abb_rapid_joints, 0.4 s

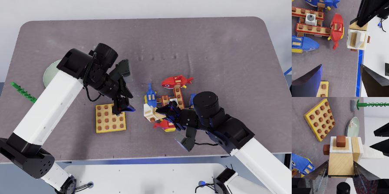R joints 36 61 53 -28 -24 -108, 225 -52 231, 34 77 -54, 22 50 84, 31. L joints -31 99 107 -85 34 42, 253 49 253, -14 -58 -81, -95 -16 28, 54. Camera 2 5 866, 41 -1 -91, 0 -100 1
T_ROB_R: MoveAbsJ [35.9,61.2,53.2,-28.4,-23.7,-108.0], vmax, fine, tool0;
T_ROB_R: g_MoveTo 31.2;
T_ROB_L: MoveAbsJ [-30.7,99.2,106.8,-85.2,33.7,42.3], vmax, fine, tool0;
T_ROB_L: g_MoveTo 53.8;

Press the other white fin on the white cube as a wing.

T_ROB_R: g_MoveTo 0.0;
T_ROB_L: MoveAbsJ [-14.9,97.7,97.4,-82.0,23.8,39.1], vmax, fine, tool0;
T_ROB_L: g_MoveTo 55.3;
